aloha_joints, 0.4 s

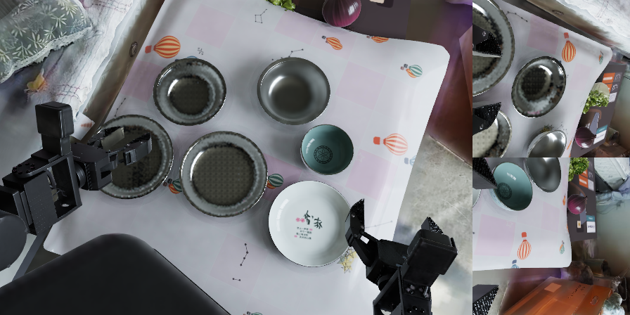R joints 32 -8 -2 -140 -6 46 5, 383 -219 157, 83 13 -55, 15 -99 -1, 82. L joints 37 3 21 -143 32 57 -2, 315 267 130, 73 -13 -67, 10 -95 29, 27. Camera 167 -12 902, 23 10 -97, 41 -91 0
[0.653, 0.050, 0.366, -2.497, 0.566, 0.995, -0.033, 0.32, 0.553, -0.134, -0.042, -2.448, -0.098, 0.806, 0.090, 1.00]

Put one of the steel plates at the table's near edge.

[0.655, 0.008, 0.649, -2.435, 1.003, 1.161, 0.113, 0.30, 0.553, -0.134, -0.042, -2.448, -0.098, 0.806, 0.090, 1.00]
